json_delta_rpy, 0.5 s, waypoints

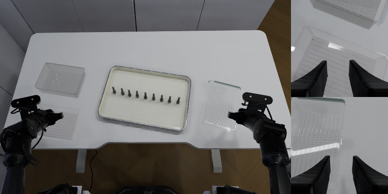R 279 -355 121, 56 -12 -82, -21 -98 0, 29. L 274 365 121, 54 14 -83, 24 -97 0, 29. Camera -14 -14 869, 44 2 -90, 1 -100 -2

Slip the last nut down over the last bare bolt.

{"done": true}
